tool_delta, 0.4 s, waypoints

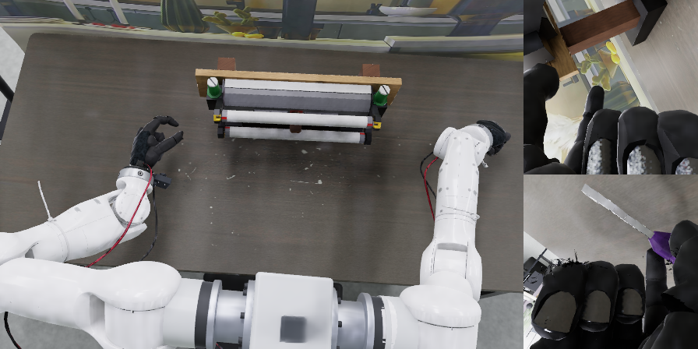R 605 1214 541, -10 96 25, -94 -1 -35, 13, tips 12 -144 199, 9 -161 190, 2 -128 109, 15 -127 98, 24 -125 89. L -191 1071 501, 88 -9 47, -39 42 82, 34, tips -18 137 193, -9 175 188, -18 123 105, -6 123 92, 0 126 80. Camera 1253, 1 94 34, 100 -1 0

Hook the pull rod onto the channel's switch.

R504513481502503494487r500500500 L500500500500500500502t500500500i500499500r500500500
